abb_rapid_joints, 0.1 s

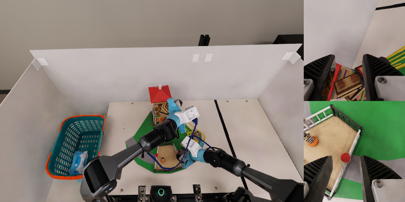R joints 34 72 -29 24 17 -32, 229 -83 73, 40 44 -80, 73 -68 0, 40. L joints -56 97 -87 42 35 1, 371 -76 279, 77 -41 -50, -64 -37 -67, 39. Camera -80 70 905, 63 0 -78, -2 -100 -1
T_ROB_R: MoveAbsJ [34.0,71.8,-29.3,23.8,17.5,-31.7], vmax, fine, tool0;
T_ROB_R: g_MoveTo 39.7;
T_ROB_L: MoveAbsJ [-55.8,97.3,-86.8,42.3,35.3,0.7], vmax, fine, tool0;
T_ROB_L: g_MoveTo 39.0;

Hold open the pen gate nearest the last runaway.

T_ROB_R: MoveAbsJ [35.6,78.3,-29.6,32.2,11.3,-39.2], vmax, fine, tool0;
T_ROB_R: g_MoveTo 40.2;
T_ROB_L: g_MoveTo 40.1;
